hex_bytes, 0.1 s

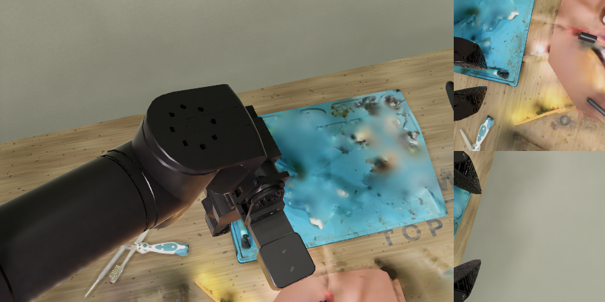R 289 501 459, -57 24 79, 81 -1 59, 92. L 13 711 353, -2 98 17, -91 5 -40, 24. Camera 761, 0 83 55, 100 0 0

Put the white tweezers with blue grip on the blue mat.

8008008008008008000007E68417F07B27F4737A60
